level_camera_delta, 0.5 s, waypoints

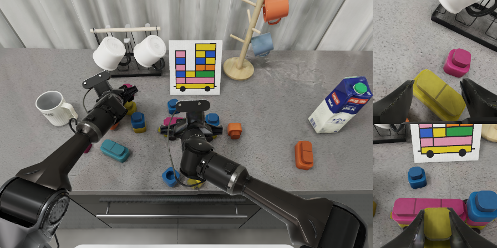R 17 557 375, -3 59 81, 100 3 1, 25. L -226 607 500, -23 67 71, 85 -21 48, 48. Camera 697, 1 84 55, 100 -1 0

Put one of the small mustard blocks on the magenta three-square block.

R517496511505506496475 L517478545517529531499
